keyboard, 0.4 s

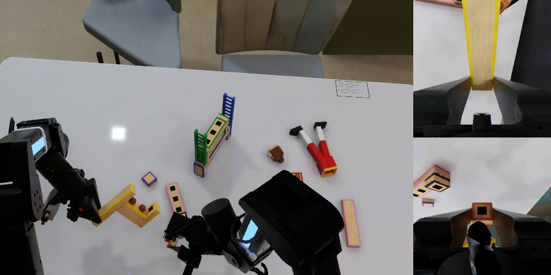R -64 934 256, -71 68 18, -32 -8 -94, 31. L -245 878 304, 44 81 -38, 17 -49 -86, 31. Camera 1023, 1 86 50, 100 -1 0

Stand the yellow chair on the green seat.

R> d9 r31 w16 i5 j14 x31 L> d55 r26 s4 k11 q21 l3 x31
